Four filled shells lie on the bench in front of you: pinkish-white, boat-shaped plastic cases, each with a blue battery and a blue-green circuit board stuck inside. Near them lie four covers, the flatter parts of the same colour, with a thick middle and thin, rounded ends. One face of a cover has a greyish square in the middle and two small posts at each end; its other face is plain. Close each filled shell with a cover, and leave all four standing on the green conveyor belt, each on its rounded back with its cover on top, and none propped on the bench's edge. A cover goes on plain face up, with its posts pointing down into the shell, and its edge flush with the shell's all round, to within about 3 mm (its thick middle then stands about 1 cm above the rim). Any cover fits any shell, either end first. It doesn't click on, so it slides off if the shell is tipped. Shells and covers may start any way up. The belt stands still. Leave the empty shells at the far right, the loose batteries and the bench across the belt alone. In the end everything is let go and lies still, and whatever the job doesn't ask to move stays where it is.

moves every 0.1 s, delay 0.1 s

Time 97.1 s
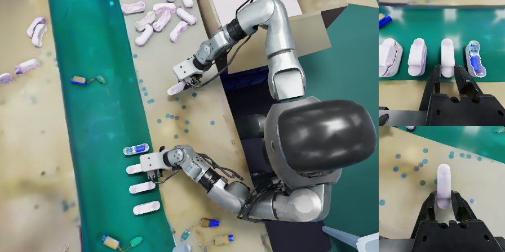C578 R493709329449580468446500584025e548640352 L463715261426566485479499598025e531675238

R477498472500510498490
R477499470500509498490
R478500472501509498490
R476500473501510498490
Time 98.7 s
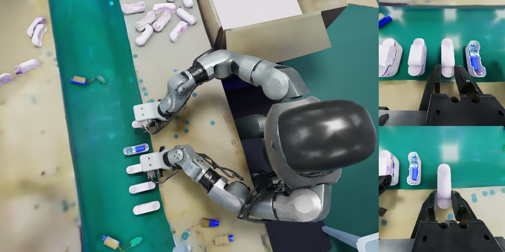C578 R465710298445582487479502598025e523664330 L463715261426566485479499598025e531675238

R490490489499501503490
R489490489499501503490
R490491488498501503490
R492492490498500503490
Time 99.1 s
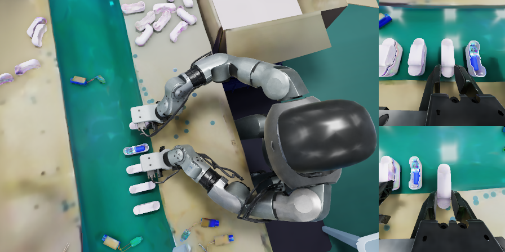C578 R463709296444582488482501598025e522664328 L463715261426566485479499598025e531675238

R494491492499499503490
R495491493499499503490
R495491493499499503490
R495491492498498503490
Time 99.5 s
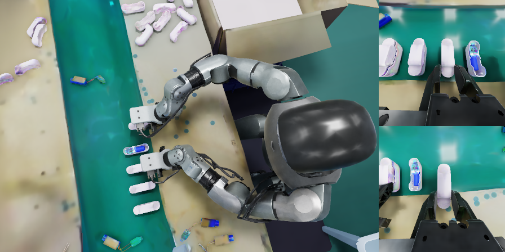C578 R463709296444582489483501599025e521664327 L463715261426566485479499598025e531675238

R495491492498498503490
R496492493499499502490
R497494496
R499497498
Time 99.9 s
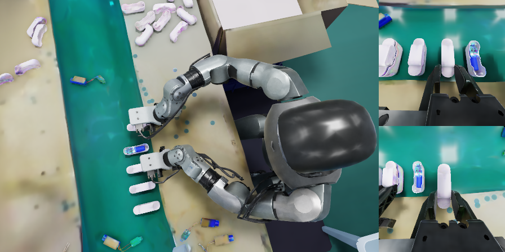C578 R462708294443581488482502598025e521664327 L463715261426566485479499598025e531675238

hold
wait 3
L500500500500501500516
L500500500500501500516
L500500502500501500513
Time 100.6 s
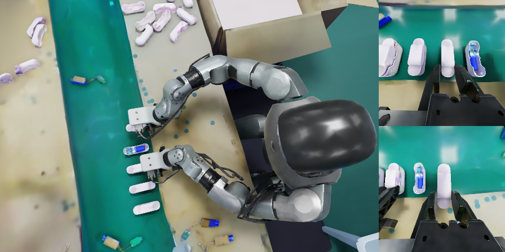C578 R462707294442581488482502598025e521663326 L463715261426566485479498598032e531675238

hold
hold
hold
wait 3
L500492500
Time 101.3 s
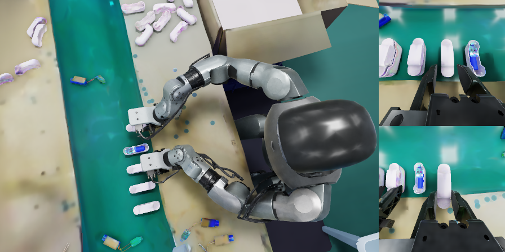C578 R462707294442581488482502598025e521663326 L463715261426566485479499598040e531675238

L500485500
L503472502
L506464503
L513467495
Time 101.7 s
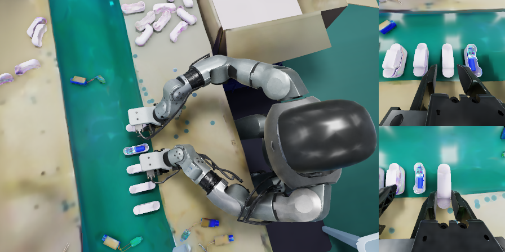C578 R462707294442581488482502598025e521663326 L464710260426565484479501598040e531675236

L517475488503501501500
L517481486504501501500
L512487494504501500500
R501500496500499500490 L509490495503501500500
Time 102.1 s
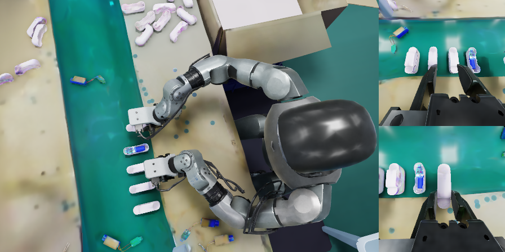C578 R462707294442581488482502598025e520663326 L468702255425565484480500598040e532675228

R501499493501498500490 L509495492
R502499490 L509496491
R502500489501498499490 L508496493
R502500491 L506496494
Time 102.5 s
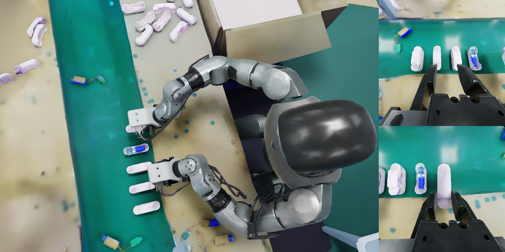C578 R462707292442581488481501598025e520663326 L471701253425565485480500598040e534676224

R502500492501498499490 L505496495
R502501493 L505497496503500501500e506505497
R502501493 L505497495e507506497
R502501493500498499490 L504496494
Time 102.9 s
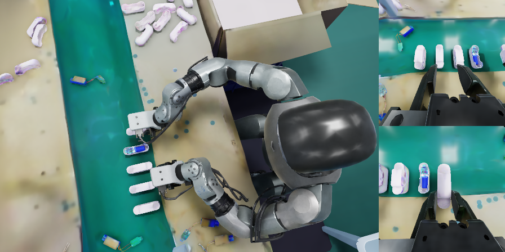C578 R462706290443581488480500598025e519663324 L474700251425565487481498598040e536677222

R501501494 L501495495
R501501495 L501497497
R501501496 L500498498
R501501496 L500498498
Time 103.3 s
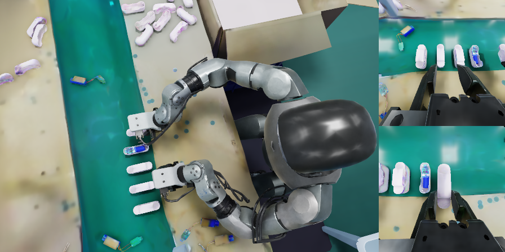C578 R462706290443582488479500598025e519663324 L474700250425565488481497598040e537678221

R501501496 L500498498
R501500496 L500499498
R500500498
hold
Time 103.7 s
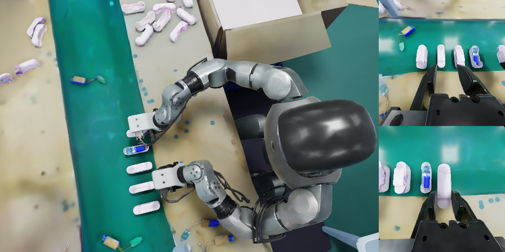C578 R462706289444582488478500598025e519663324 L474699250425565487481497598040e537678221

hold
hold
hold
R495503486
R491506475
